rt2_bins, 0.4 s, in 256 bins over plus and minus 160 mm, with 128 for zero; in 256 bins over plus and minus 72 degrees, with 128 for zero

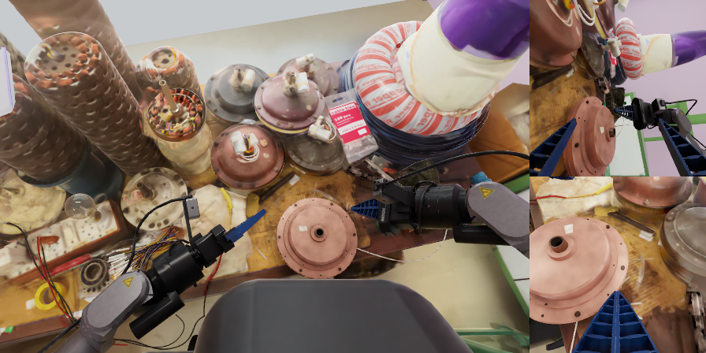R 349 -221 88, 18 68 -71, 97 -26 0, 0. L 311 26 149, 62 -78 -11, -13 -24 96, 101. Camera 136 5 808, 38 0 -92, 0 -100 0

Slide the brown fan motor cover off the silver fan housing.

0 128 128 128 128 128 128 255 92 97 93 126 147 127 0
